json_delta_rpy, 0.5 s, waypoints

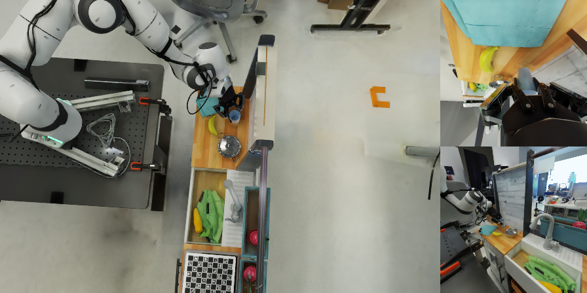R 642 148 65, 37 -49 -79, 83 56 4, 46. Camera 620 -272 1318, -2 22 -98, 99 10 0

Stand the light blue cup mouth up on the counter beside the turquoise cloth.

{"arm": {"position": {"x": -3.2, "y": -9.3, "z": -27.5}, "rotation": {"roll": -2.3, "pitch": 0.9, "yaw": 1.9}, "grip": 0.07}}
